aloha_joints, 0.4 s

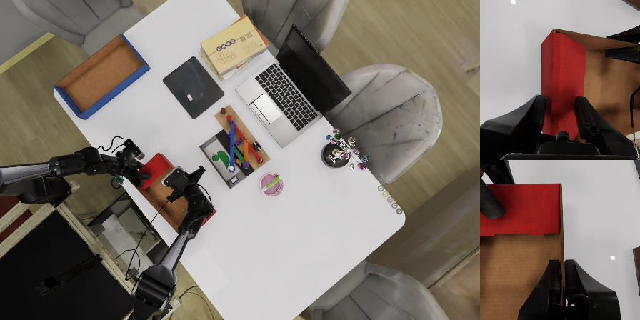R joints 22 127 -95 49 53 -94, 389 22 39, -5 65 -75, 100 7 -1, 3. L joints -25 99 -54 -22 34 -14, 300 113 57, 25 -33 -91, 4 -94 35, 33. Camera 533 -142 1063, 6 7 -100, 77 -64 0
[-0.433, 1.722, -0.942, -0.387, 0.589, -0.246, 0.36, 0.381, 2.225, -1.654, 0.850, 0.917, -1.648, 0.03]

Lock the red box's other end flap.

[-0.552, 1.811, -1.028, -0.024, 0.663, -0.630, 0.26, 0.379, 2.242, -1.636, 0.840, 0.910, -1.641, 0.00]
